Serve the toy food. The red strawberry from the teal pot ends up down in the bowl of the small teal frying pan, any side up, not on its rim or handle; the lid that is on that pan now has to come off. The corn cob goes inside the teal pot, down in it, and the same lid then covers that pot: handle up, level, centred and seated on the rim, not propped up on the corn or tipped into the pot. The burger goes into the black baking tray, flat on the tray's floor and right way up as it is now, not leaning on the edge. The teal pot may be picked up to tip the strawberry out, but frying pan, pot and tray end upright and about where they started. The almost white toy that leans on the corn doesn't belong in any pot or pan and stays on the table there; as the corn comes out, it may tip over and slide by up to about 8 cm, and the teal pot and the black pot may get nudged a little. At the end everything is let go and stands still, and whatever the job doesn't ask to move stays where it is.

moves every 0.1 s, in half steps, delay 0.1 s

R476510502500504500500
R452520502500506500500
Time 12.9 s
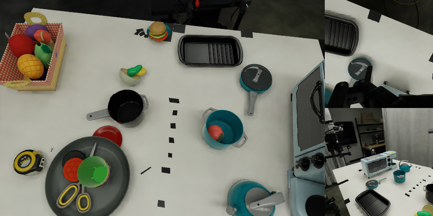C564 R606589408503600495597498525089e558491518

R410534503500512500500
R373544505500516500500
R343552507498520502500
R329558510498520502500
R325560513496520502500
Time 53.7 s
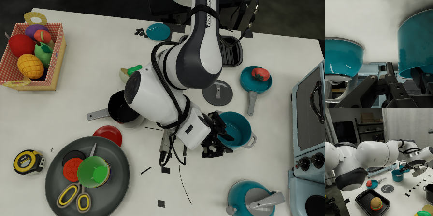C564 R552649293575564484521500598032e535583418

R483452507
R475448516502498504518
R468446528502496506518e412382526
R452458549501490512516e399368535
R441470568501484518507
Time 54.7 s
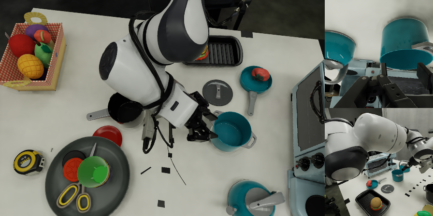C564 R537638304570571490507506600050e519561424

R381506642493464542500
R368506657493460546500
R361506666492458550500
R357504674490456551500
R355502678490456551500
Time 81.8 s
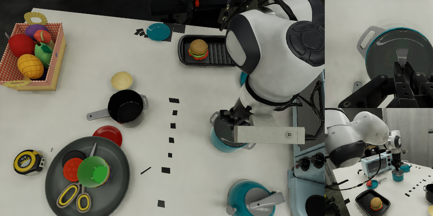C564 R554644306499600500400499502011e527554421

R502516500
R502516500
R502516502
R502516502
R502516502
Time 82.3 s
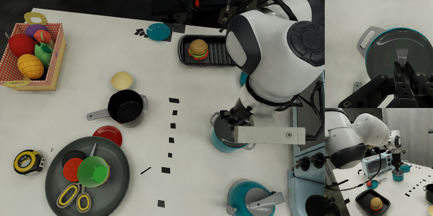C564 R554644306499600500400499502011e527556421

R502516502
R502516502502500498514
R502516502502500498511
R502516502502500498511
R504516504
R506514504
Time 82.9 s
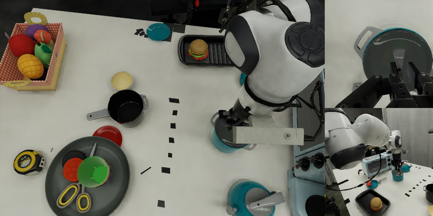C564 R554644305500600500400500502022e527556421

R506514504
R506514504
R506514504
R506514504
R506514504
R506514504
R506496504500498500518
R506476504500498500518
R506446504500498500515
R504414504500498500506
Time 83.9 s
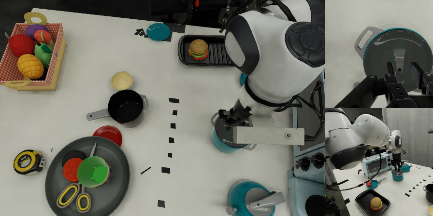C564 R554644305500600500400500502037e527555421

R500398504
R494390506
R495408508
R497428510
R499454510
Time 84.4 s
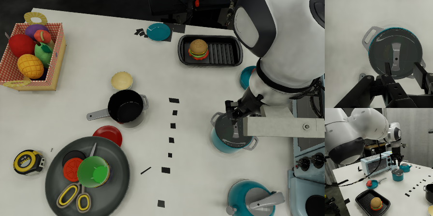C564 R554630305500600499400500503040e527551422

R499470510
R499480510
R499482508e500492502
R499482508
R500482506
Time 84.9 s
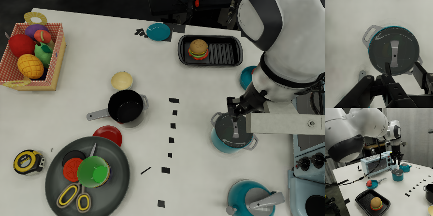C564 R554627305500600500400500503040e527549422

R500484504
R500488504
R500488504
R502488504
R502488502
R502488502
R500490504
R500490504
R500490502
R512498503496496498462
R522506502490496497462
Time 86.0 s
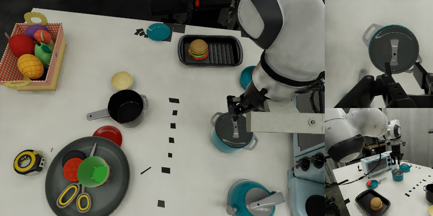C564 R554626306500600500400500503038e526549422

R538518501482494495465
R550530500475494492474
R568544503467492490484
R580554506461490487493
R583558510461490487500
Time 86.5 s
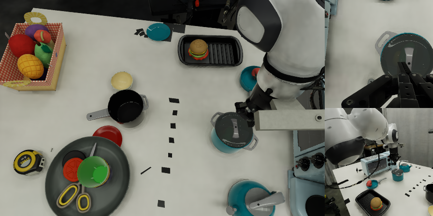C564 R562632303504599487400504499002e522550424

R581558516461490485500
R559558516470492500500
R539558517479494512498
R519558515486496527498
R509554509489498535498
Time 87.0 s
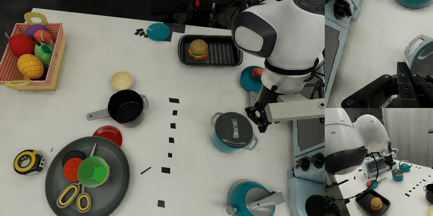C564 R574645304507595469400505492002e516554427

R502548502491500539498
R494542500493502542498
R478524494493502536498
R467506492494504528498
R459490491495504520498
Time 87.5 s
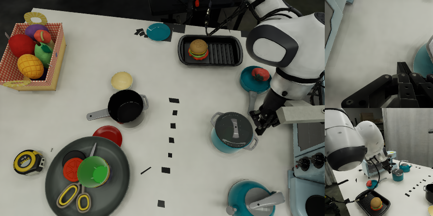C564 R577657306491594467401487490002e523556422

R500500500500500500498
R500500500500500500498
R508502505
R506500502
R504500502
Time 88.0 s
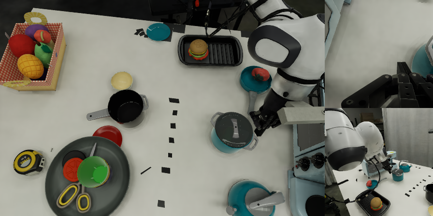C564 R576657305489593466402485490002e524556422

hold
R502488502500500496498
R502476502500502494498
R498468502499502492498
R492462503499502492498
R482472505500502498498
R475480508500500502498
R475488512
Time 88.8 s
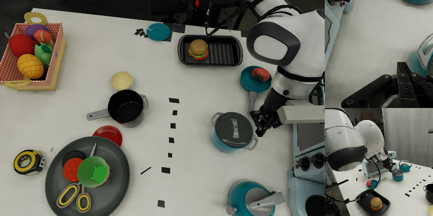C564 R575653303491593465401488492002e522555423

R473490512502498506498
R471490514502496506498
R471490514502496506498
R469490516502496506498
R469490518502496506498
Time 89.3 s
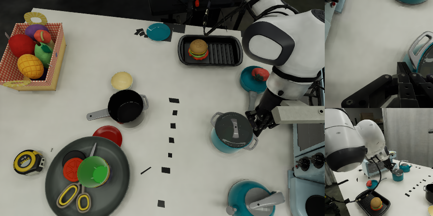C564 R572653303490593465401487493002e521555424

R467490518502496506498
R467490518502496506498
R467490518500496504498
R469490518500496504498
R477488516500494504498e495462512
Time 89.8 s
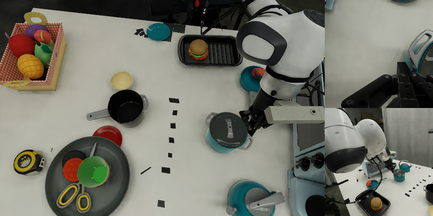C564 R568654304490593466401487494002e519555425

R483488515500494504498e499462510
R499478516502494504498
R513470517
R513444517510496497498
R513420515517498493498
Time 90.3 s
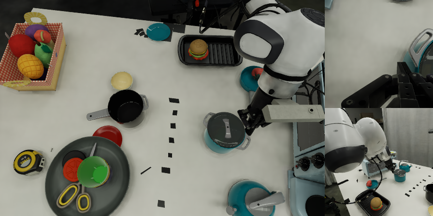C564 R568653304491594466401488493002e519554425

R509394519529504490498
R507378521537510489498
R510378525541516489498
R516386523543518489498
R521412518537516493498
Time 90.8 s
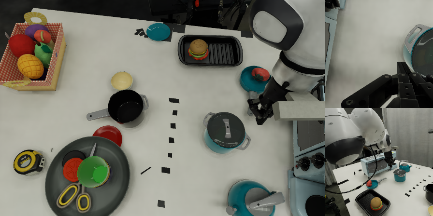C564 R570635308498599486400498499002e522549425

R521434512529512494498
R514460505516506497498
R506478502510500499498
R500486502
R498490502
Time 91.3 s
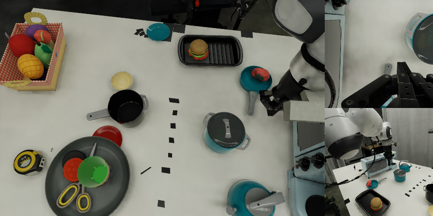C564 R573626310500600499400500507002e529547422

R500492500
R502492500
R502494500
R500496500
hold
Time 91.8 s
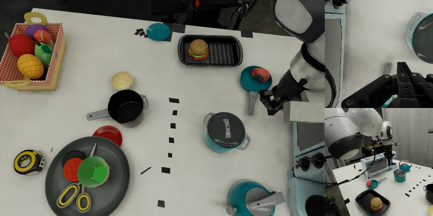C564 R573625310501600500400501506002e529547422

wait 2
R517496509500500496498
R537496517499504490498
R564494527495508482498
R586492536494510473498
R593492545492512471498
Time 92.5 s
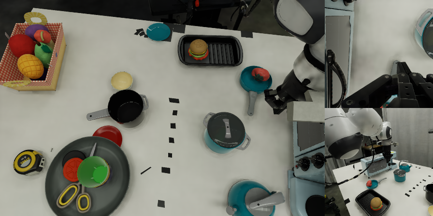C564 R579626311507600501400507507002e529547422

R591492549492514469498
R571492543494512473498
R556492536496510478498
R536492527497508484498e468490520
R523490518497508490498e477488516
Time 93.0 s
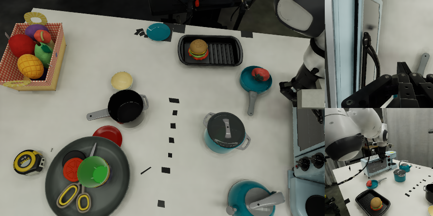C564 R592626317520598498403521511002e524547424

R515490513496506494498
R509490511496506496498
R507490511496504496498
R505490510496504496498
R503490510496504498498
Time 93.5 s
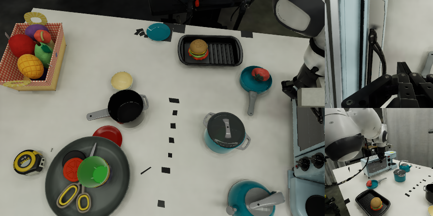C564 R594626317523597498403523512002e523547425

R503490510496504498498
R503488510496504498498
R503488508496504498498
R503488508496504498498
R503488508496504498498
R503488508496504498498
R503488508496504498498
R501490510
R499490508
R498494506
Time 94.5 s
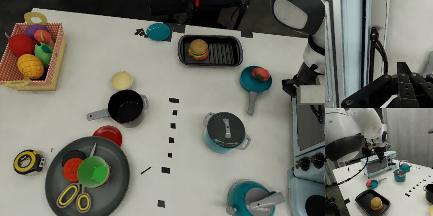C564 R594625318525597496404525513002e521546426

R498494502
R500496502
R498494500
R498494500
R498494500
R498494500
R498494500
R496496500
R500496498
R506496496
R510496497
R514496495
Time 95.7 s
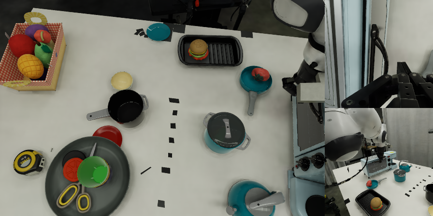C564 R595625319525597496404525513002e521546426

R517498493
R519498491
R519498491
R517498489
R517498487
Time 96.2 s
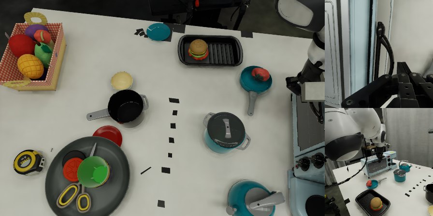C564 R597624319525597496404526513002e521546426

R517500485
R519500485
R523500484
R529500484
R533500482
R533500482
R533500482
R533500482
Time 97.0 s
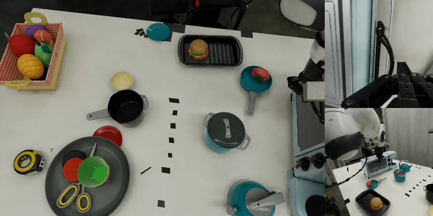C564 R598624319525597496404525514002e522546426

R533500482
R533500482
R533500482
R533500482
R533500482
R509498487
R487498491
R460492497498500500540
R432486503498500500540
R413468510498500500540
R406452517500496500531
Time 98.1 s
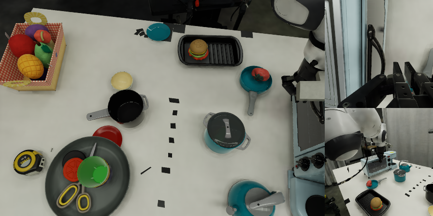C564 R592624319525597495404525516018e520545427

R422450520500494502523
R440456522502494502514e480462533
R469472518502494504505e495468518
R485486513502492504500
R495494510502492506500
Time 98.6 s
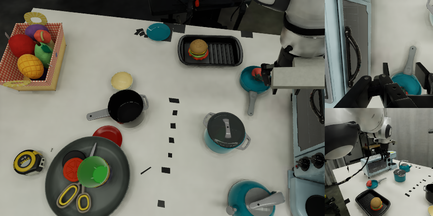C564 R580616321526596494405527517045e513541433

R498498506502494504500
R496500504502494504500
R494498502502494504500
R492498501502494504500
R492498501502494504500
R492498501502494504500
R492498501502494504500
R492498501502494504500
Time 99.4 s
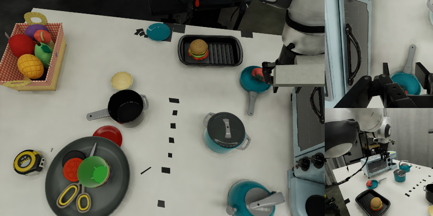C564 R580616321526597495405526516045e513540434

R494498500
R494498498
R494500496
R496500496
R496502494
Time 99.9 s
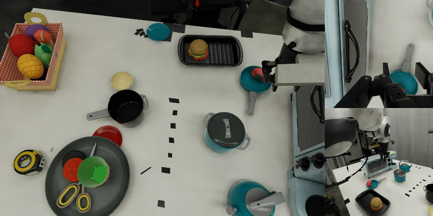C564 R580616322524597496404525513045e513539434

R496502494
R496502494
R496502494
R496502494
R498502494
R500502494
R502500496
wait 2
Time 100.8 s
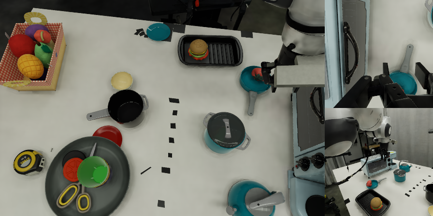C564 R580616322524597496404524513045e514539433

hold
hold
hold
hold
hold
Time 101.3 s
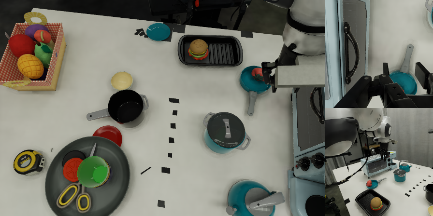C564 R580616321524597496404524514045e514539433

hold
hold
hold
hold
hold
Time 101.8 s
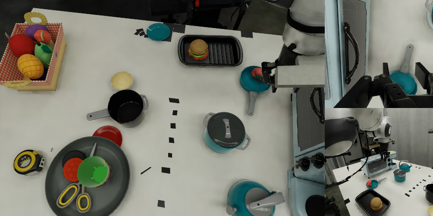C564 R580616321524597496404524514045e514539433

hold
hold
hold
hold
hold
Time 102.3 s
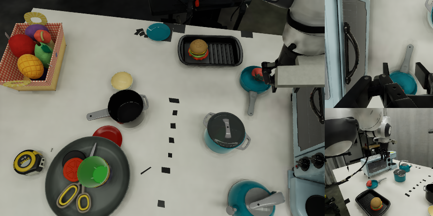C564 R580616321524597496404524514045e514539433

done
